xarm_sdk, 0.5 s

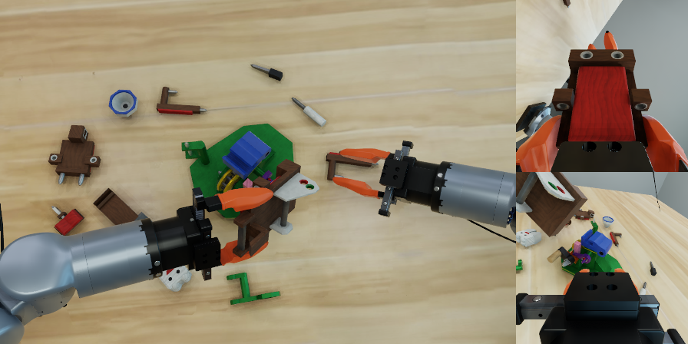R 325 -134 148, 40 82 -42, 92 -35 19, 32. L 243 -9 223, 21 -94 -27, 57 -11 82, 72. Camera 138 1 756, 30 -2 -95, -8 -100 0
right.set_servo_cartesian([324.6, -133.6, 147.6, 155.2, -62.6, 91.2])
right.set_gripper_position(298)
left.set_servo_cartesian([243.4, -9.0, 223.2, 108.2, 30.8, 22.0])
left.set_gripper_position(674)

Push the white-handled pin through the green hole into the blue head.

right.set_servo_cartesian([348.6, -138.3, 128.6, 163.3, -61.5, 78.6])
right.set_gripper_position(287)
left.set_servo_cartesian([247.2, -5.3, 221.3, 108.2, 24.2, 22.0])
left.set_gripper_position(545)
